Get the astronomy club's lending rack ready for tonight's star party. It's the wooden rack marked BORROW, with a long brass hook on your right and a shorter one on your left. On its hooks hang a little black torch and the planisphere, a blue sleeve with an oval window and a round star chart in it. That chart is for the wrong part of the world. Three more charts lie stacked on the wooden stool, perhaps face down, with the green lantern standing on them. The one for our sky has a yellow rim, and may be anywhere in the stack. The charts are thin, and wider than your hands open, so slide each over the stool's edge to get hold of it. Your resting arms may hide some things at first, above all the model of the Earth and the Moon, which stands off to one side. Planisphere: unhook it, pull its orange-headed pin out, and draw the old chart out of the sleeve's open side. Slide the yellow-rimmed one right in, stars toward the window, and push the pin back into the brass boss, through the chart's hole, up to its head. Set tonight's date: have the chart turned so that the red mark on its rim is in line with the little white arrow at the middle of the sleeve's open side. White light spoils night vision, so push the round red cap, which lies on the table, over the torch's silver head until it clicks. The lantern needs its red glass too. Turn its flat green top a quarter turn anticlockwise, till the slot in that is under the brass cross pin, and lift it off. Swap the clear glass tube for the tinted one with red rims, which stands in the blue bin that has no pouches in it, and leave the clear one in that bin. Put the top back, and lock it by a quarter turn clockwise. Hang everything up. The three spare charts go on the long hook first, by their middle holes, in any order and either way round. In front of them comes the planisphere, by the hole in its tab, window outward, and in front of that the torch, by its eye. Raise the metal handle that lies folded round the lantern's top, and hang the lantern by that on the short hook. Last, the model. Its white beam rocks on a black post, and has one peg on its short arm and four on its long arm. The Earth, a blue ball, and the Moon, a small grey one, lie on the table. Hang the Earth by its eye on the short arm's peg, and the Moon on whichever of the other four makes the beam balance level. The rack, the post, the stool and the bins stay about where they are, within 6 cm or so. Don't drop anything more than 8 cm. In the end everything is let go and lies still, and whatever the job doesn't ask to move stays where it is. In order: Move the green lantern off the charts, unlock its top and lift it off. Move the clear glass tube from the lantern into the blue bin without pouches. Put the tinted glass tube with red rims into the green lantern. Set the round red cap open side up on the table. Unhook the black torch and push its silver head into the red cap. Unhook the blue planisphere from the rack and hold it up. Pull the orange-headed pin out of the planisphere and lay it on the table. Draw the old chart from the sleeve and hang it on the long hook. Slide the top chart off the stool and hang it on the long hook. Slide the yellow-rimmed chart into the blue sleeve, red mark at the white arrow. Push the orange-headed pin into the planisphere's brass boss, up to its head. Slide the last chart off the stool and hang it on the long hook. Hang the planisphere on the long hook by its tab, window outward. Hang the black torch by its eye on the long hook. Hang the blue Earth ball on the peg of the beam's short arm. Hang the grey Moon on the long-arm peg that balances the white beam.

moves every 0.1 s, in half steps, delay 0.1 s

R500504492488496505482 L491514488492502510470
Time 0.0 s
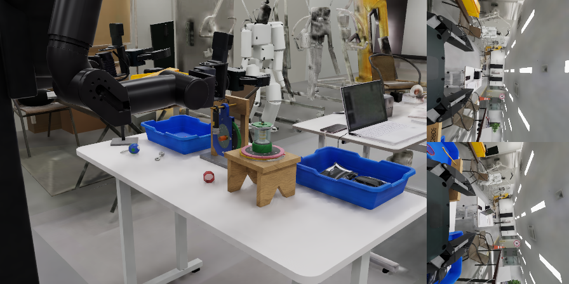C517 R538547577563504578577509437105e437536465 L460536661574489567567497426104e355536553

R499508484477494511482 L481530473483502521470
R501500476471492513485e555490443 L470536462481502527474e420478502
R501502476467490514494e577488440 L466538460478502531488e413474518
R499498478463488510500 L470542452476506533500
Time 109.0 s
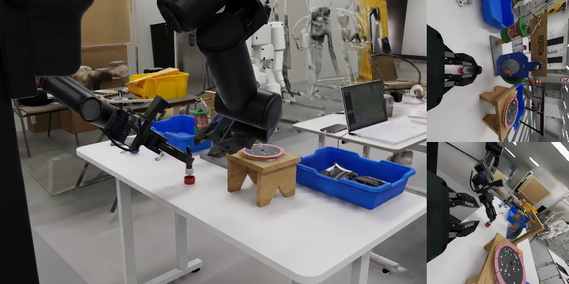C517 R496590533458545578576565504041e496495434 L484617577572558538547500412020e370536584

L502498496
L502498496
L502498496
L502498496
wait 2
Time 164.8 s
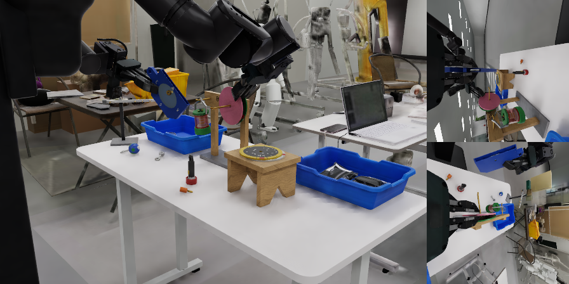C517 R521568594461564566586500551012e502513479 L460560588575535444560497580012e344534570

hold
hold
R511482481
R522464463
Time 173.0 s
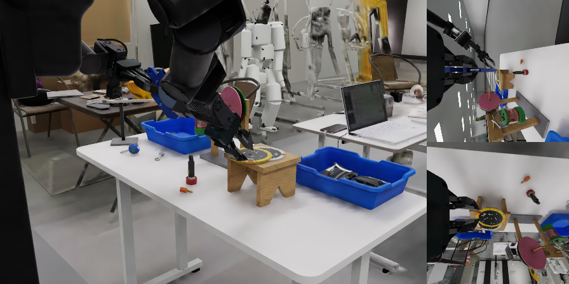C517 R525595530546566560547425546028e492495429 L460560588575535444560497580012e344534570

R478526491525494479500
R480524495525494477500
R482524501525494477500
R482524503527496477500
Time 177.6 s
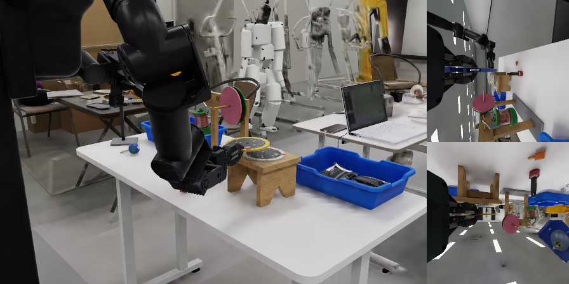C517 R521592538551498586495400500005e477519440 L457570592570533437567499574012e349534576

R488472509499486478497 L525536525496512500490
R483472515497480472497 L557524517496514500490
R487472515498478470497 L546508508498510498490
R489470515498478468497 L518498505
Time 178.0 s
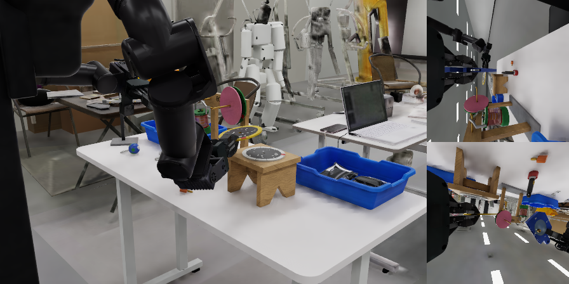C517 R517586540538491592478402500005e480517439 L462577596564532430573501568012e359535584

R489472515498478468497
R489470517498478468497
R491470518498478468497
R489470517500478468497
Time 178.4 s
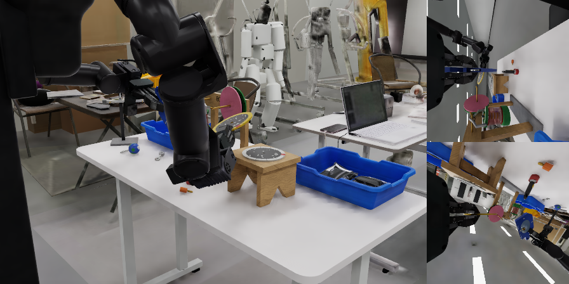C517 R514580543519486597457410496005e484515440 L463577597564531430574500567012e361535585

R489470515500478468497
R489470517498478468497
R491470518498480468497
R491468518500480468497
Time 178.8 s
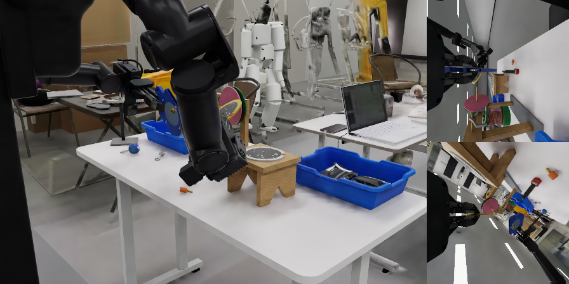C517 R510575547499485599439422488005e488512441 L463577597564531430574500567012e361535585

R489468517500478470497
R491468520500478470497
R491468520500478468497
R491468520500478468497
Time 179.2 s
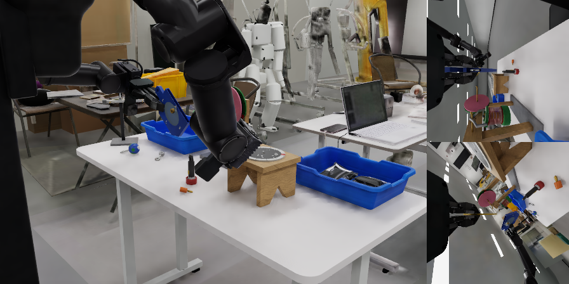C517 R506569550480489597426437477005e493509442 L463577597564531430574500567012e361535585

R491468520498480468497
R491466520500480468497
R489466517500478468497
R491466520500478468497
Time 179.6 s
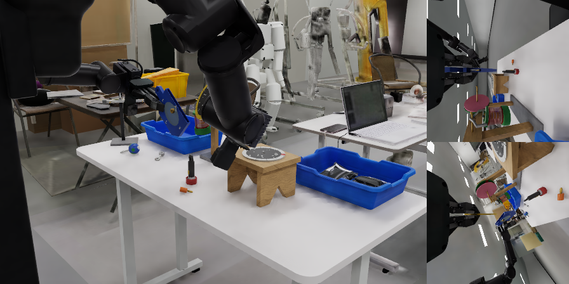C517 R502563553463497593418455465005e497504443 L463577597564531430574500567012e361535585

R491466520500478468497
R491466520500478468497
R491466520500478470497
R491464522500478470497
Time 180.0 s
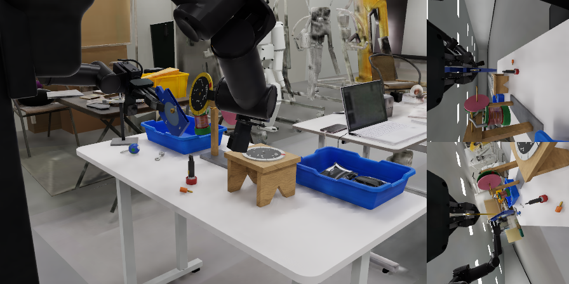C517 R499558556448508585417473452005e502498444 L463577597564531430574500567012e361535585

R491464522500478468497
R491462522502480468497
R491466526502480468497
R487470525502480470497
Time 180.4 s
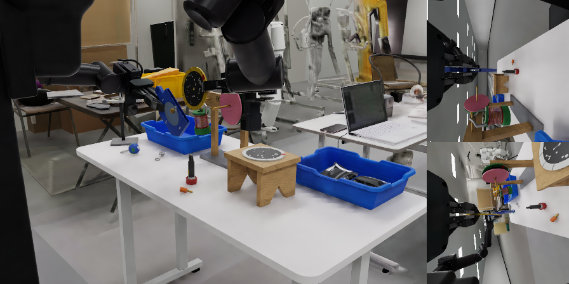C517 R496553560438522575422490439005e506493445 L463577597564531430574500567012e361535585

R495476520501488482497
R497492518502496494497
R493510514e496518508
R489512513
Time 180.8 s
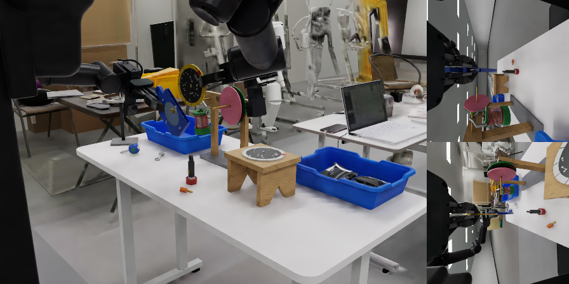C517 R494551563435529570426499433005e507492447 L463577597564531430574500567012e361535585

R491510512500500500497
R495510512
R495508512
R495508512
